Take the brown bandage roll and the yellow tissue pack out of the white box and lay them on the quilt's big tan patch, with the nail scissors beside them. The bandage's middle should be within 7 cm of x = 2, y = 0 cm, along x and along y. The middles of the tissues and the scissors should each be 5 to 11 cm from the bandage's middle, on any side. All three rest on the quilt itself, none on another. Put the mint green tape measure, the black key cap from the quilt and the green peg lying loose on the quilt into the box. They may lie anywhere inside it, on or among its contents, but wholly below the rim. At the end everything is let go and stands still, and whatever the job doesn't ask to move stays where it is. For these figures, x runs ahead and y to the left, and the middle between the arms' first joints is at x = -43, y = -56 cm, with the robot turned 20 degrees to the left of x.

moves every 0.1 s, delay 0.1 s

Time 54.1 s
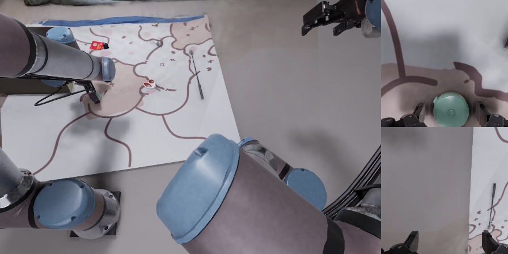C560 R591583376496588547400497496088 L397685398500600500451500587074

hold
L500500500500501500460
L500500500500501500460
L500486500500500500460
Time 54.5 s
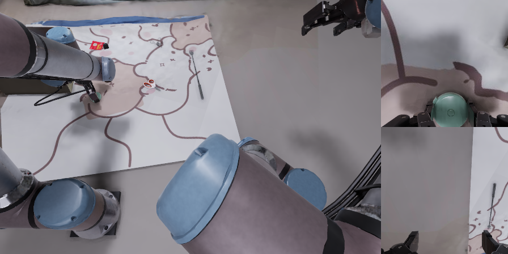C560 R591583376496588547400497496088 L397685398500600500452500588050

L500473500500499500460
L496449502
L493428504500500500490
L481415509500501500490
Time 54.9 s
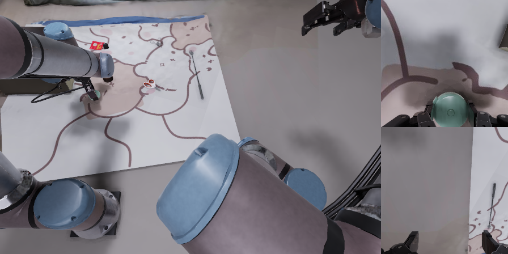C560 R591583376496588547400497496088 L396678398500600500452500587050

L471407513500502500490
L454411519500503500490
L441418524500504500490
L426432530500504500490
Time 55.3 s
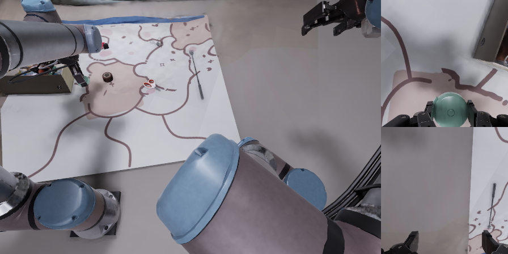C560 R591583376496588547400497496088 L389657402500600499453501589050

L416445535501504500490
L408464538500504500490
L402477540500504500490
L399492541500504500490
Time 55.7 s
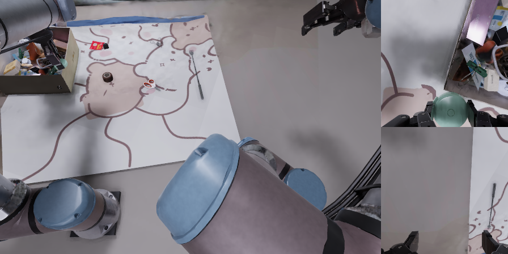C560 R591583376496588547400497496088 L368644410500600500457500590050

L398503542500504500490
L399517542500504500490
L401527541500504500490
L413537536500503500490
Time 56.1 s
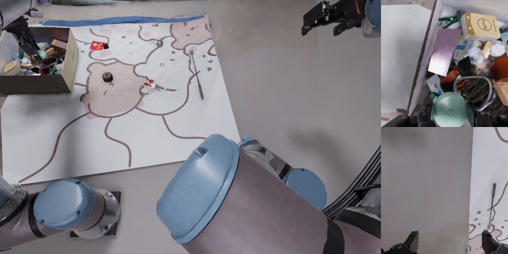C560 R591583376496588547400497496088 L344646421500600500460500592050

L425544530
L447546521
L465545514
L480538508
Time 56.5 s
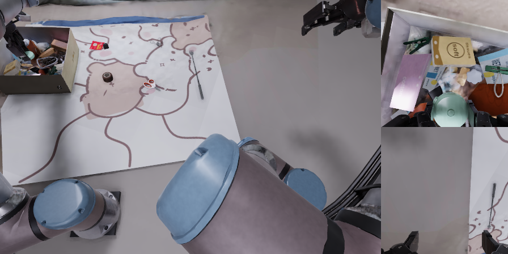C560 R591583376496588547400497496088 L328656427500600500462500592050

L490532504
L495522502
L498514500
L499509499
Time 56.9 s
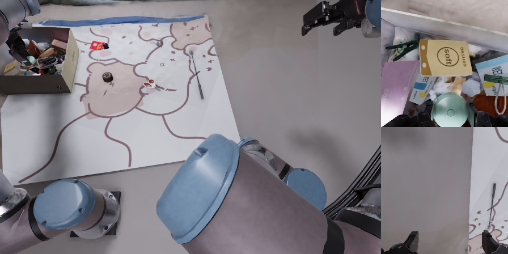C560 R591583376496588547400497496088 L325662429500600500462500592050

L499505499
L499503499
L500502499
L500502500
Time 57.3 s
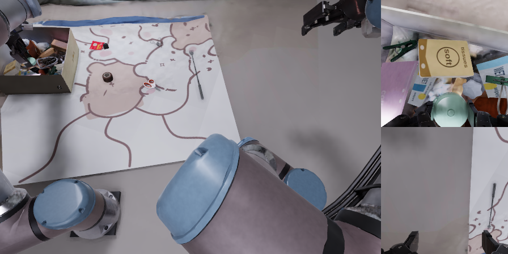C560 R591583376496588547400497496088 L325663428500600500462500592050

hold
hold
hold
hold
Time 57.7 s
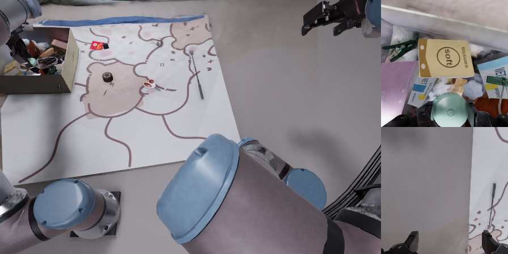C560 R591583376496588547400497496088 L325664428500600500462500592050

hold
L500499500500501500517
L500499500500501500517
L500489500500501500517
L500479500500501500517
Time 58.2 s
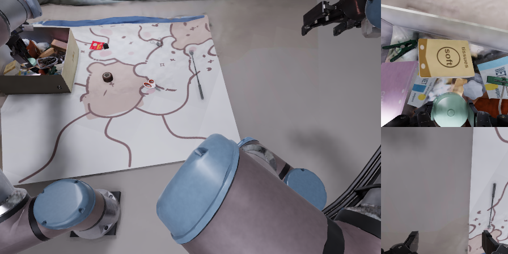C560 R591583376496588547400497496088 L325664428500600500462500592052

L498471499498501501514
L495464498496500503500
L484464492489501507500
L474466487482501511500
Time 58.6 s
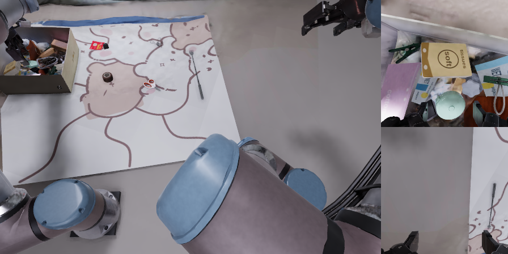C560 R591583376496588547400497496088 L324658428499600497462503593066

L468472484480501512500
L465480482479501511500
L473486486485501508500
L481491491490501505500
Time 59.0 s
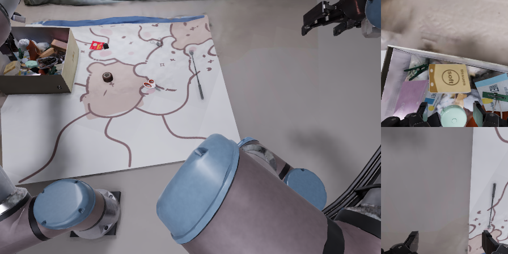C560 R591583376496588547400497496088 L317651424490598481462514592066

L489495495495501503500
L494497498497500502500
L497499499
hold
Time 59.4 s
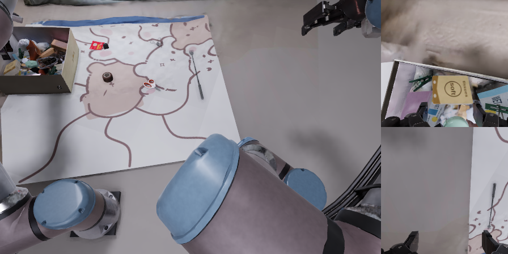C560 R591583376496588547400497496088 L314650423487596476463517591066

hold
hold
hold
hold
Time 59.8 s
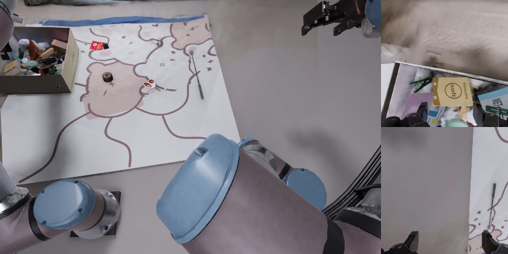C560 R591583376496588547400497496088 L314650422487596476462518591066

L498513500500500503521
L495525499499499506521
L493536496499499506521
L491543493499499506521
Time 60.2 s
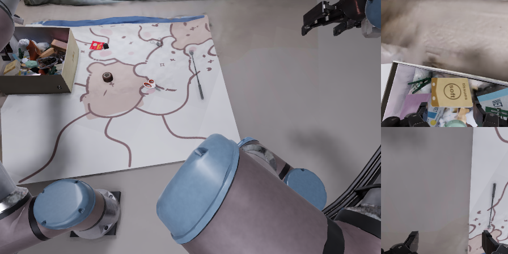C560 R591583376496588547400497496088 L313653422484596475461517591079

L492539492499499504508
L493534492
L496523494
L497515495
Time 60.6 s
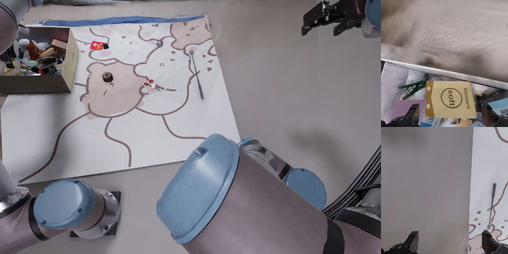C560 R591583376496588547400497496088 L311662421481595475460516590087

L498508496
L498505497
L499503498
L499502498
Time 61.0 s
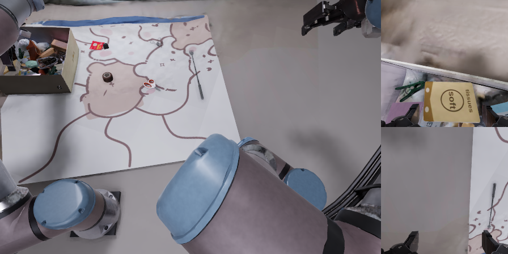C560 R591583376496588547400497496088 L311664421481595475460516590087

L499501499
hold
hold
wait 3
L500500500500501500460
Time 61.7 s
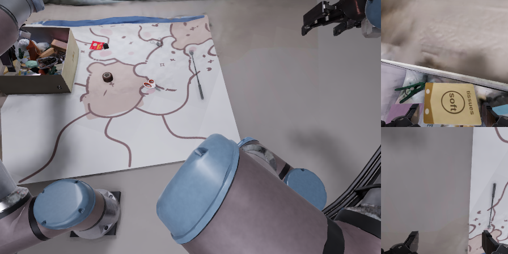C560 R591583376496588547400497496088 L311664420481595474460516590087

L500499500500501500460
L500499500500501500460
hold
L500500500500500500460
